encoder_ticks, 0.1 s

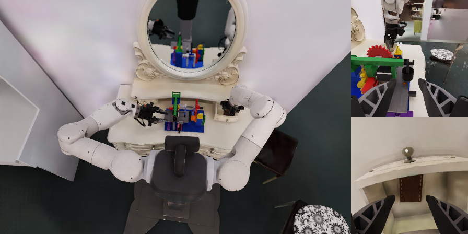R joints 29 -59 -75 -80 -16 -33 16, 497 -313 61, 15 -2 -99, 18 98 1, 54. L joints -9 -18 34 -104 -68 -12 -49, 357 96 182, 2 -93 -37, -100 -3 2, 37. Camera -199 12 1242, 47 2 -88, 6 -100 1
2382,1376,1197,1137,1867,1669,2236,54,1947,1842,2435,861,1278,1911,1487,37

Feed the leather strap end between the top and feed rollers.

2371,1373,1199,1143,1864,1674,2232,55,1947,1842,2435,861,1278,1911,1487,37
